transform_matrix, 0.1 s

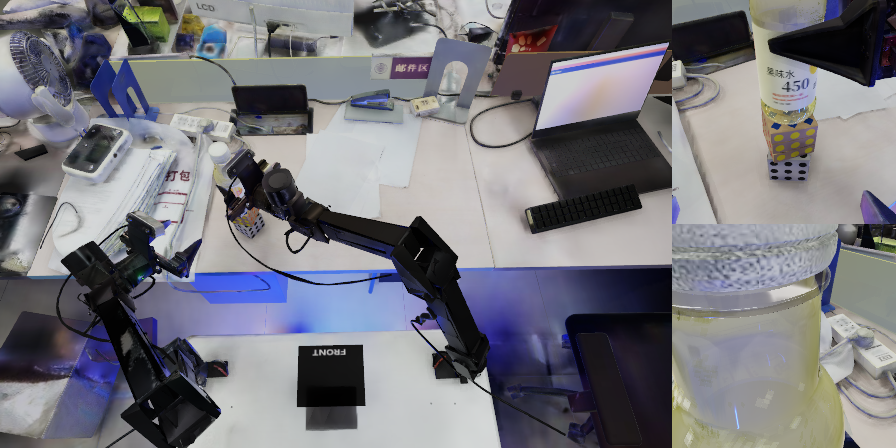R 382 208 218, 58 80 -17, 81 -59 0, 61. L 256 304 201, 79 -52 -32, -54 -84 2, 87. Camera -143 -30 951, 48 1 -88, -3 -100 -2
right matrix: 0.104 0.807 0.581 0.382 0.135 -0.590 0.796 0.208 0.985 -0.004 -0.170 0.218; gripper: 0.061
left matrix: 0.278 -0.545 0.791 0.256 -0.156 -0.838 -0.523 0.304 0.948 0.022 -0.318 0.201; gripper: 0.087

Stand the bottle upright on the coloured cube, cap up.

right matrix: 0.100 0.808 0.581 0.383 0.136 -0.589 0.796 0.207 0.986 -0.001 -0.169 0.212; gripper: 0.020
left matrix: 0.278 -0.545 0.791 0.256 -0.157 -0.838 -0.522 0.304 0.948 0.021 -0.319 0.201; gripper: 0.088
